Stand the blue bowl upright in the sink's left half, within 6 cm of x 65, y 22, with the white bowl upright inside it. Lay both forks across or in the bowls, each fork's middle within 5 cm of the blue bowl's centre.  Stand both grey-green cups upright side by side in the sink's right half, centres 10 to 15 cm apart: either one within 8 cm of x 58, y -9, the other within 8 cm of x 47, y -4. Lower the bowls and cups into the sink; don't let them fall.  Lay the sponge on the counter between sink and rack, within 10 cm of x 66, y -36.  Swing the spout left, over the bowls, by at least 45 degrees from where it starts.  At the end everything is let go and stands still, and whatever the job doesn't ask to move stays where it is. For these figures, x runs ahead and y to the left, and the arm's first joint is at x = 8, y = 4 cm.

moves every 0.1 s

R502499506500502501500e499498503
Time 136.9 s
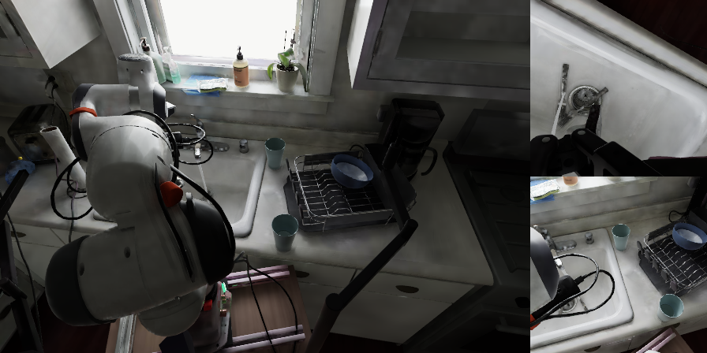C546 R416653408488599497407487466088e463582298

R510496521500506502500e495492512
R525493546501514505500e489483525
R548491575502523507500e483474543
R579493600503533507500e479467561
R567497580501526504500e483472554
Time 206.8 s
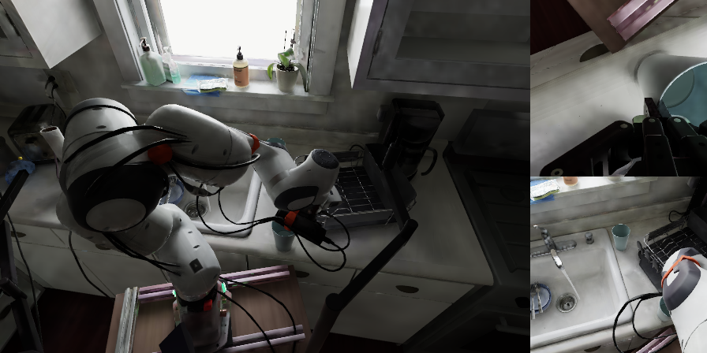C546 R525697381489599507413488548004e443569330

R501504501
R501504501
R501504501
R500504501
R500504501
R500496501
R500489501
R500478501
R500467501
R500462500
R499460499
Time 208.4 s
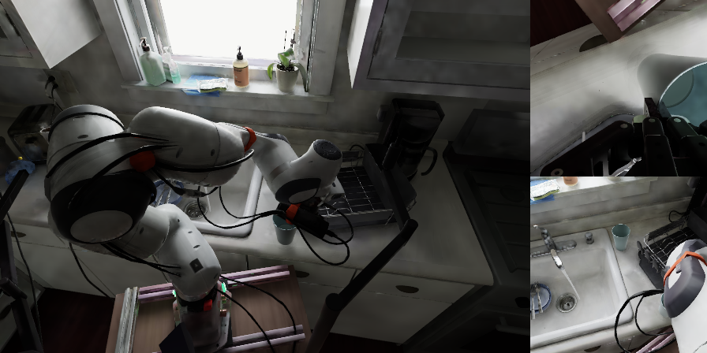C546 R526689382490599509412487547004e438571326

R497487495497501501497
R498490495
R499495494
R500499495
R500502496
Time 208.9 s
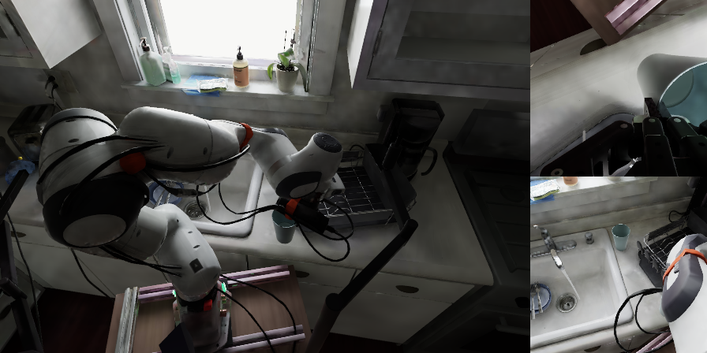C546 R525686381490599507413488548004e436571325

R500503498
R500503499
R500503500
R500503500
R500503500
R500503500
R500503500
R500502500
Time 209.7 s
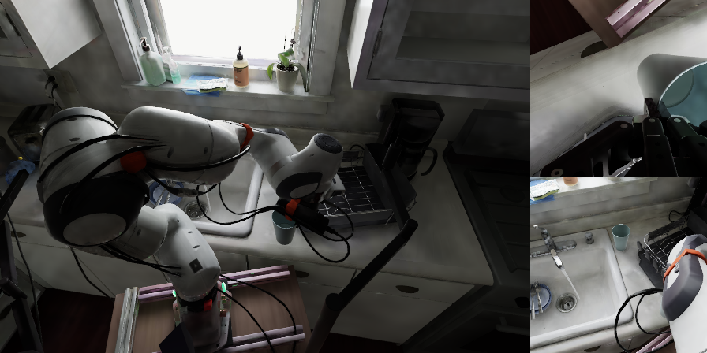C546 R525686381489599506413488548004e437571326

hold
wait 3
R492500507
R483501513
R471501522
R462501528
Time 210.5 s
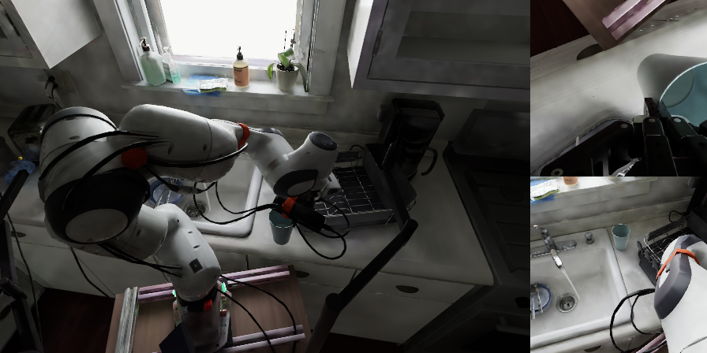C546 R521687383489599504412489546004e436571326

R456499534503502499497
R462497529503502499497
R461497529504502499497
R460497530504502499497
R456498533504502499497
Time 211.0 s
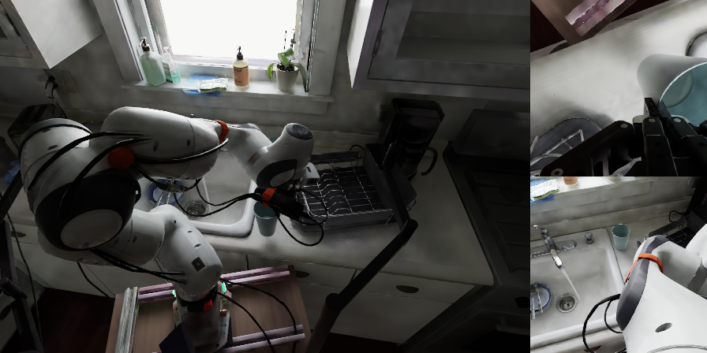C546 R509688392489599503412489546004e431573323

R462498529504502499497
R461499529504502499497
R460499530504503500497
R457500533504503500497
R463499528504502500497
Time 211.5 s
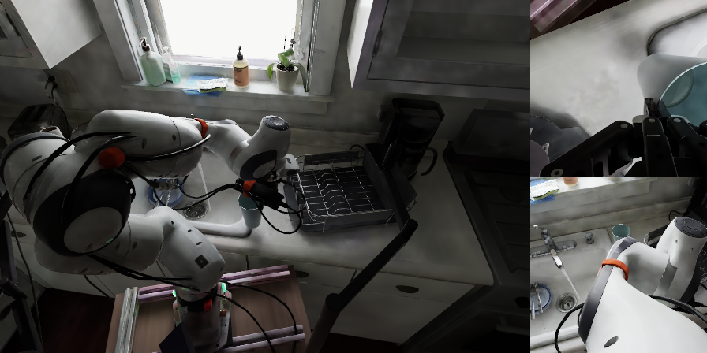C546 R496688401490599503412490546004e429574320

R463503529504502500497
R462506529504502500497
R459508532504502500497
R465507527503502500497
R465512528503502501497
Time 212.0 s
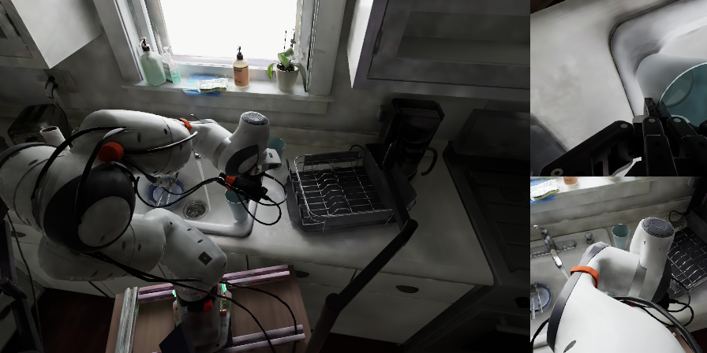C546 R484691410491600504412490546004e429574319

R466518529503502501497
R463523532502502502497
R469521527501502502497
R470525527501502502497
R472529528502503502497
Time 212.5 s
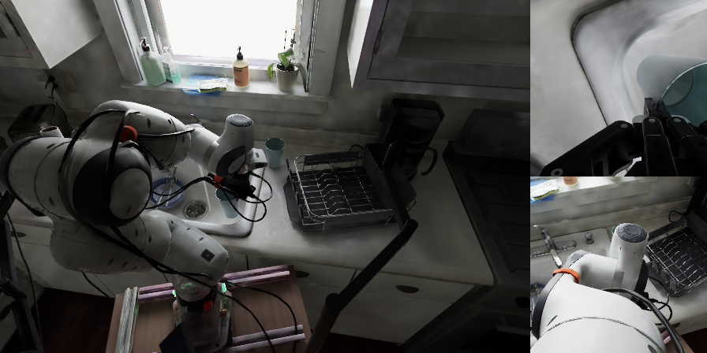C546 R474698418492600505412490546004e434572325

R470533530502503502497
R474529525501502502497
R474532524500502502497
R476535525501502502497
R474538529501503502497
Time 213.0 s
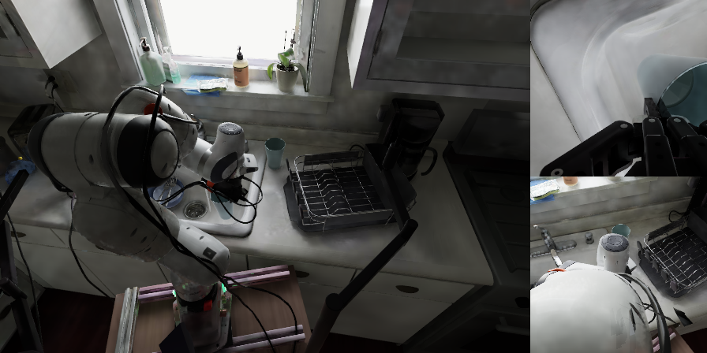C546 R467709424492600505411491546004e441569338

R477532526501503503497
R477534527500503503497
R478537528501503503497
R476541529501503503497
R478535525501503503497
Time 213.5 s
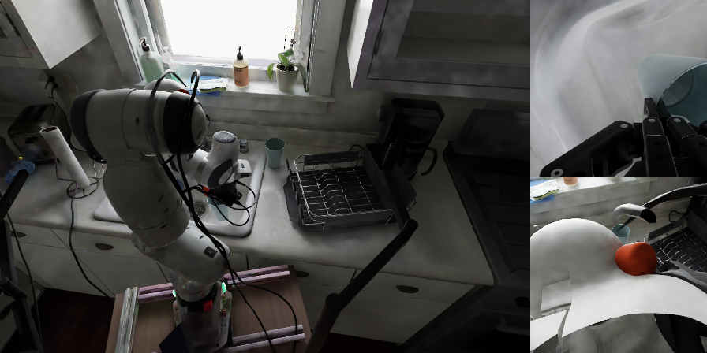C546 R461722430492599506412490545004e449570355

R482539520500503503497
R487539516500503502497
R490539514500503502497
R492537512
R493532511
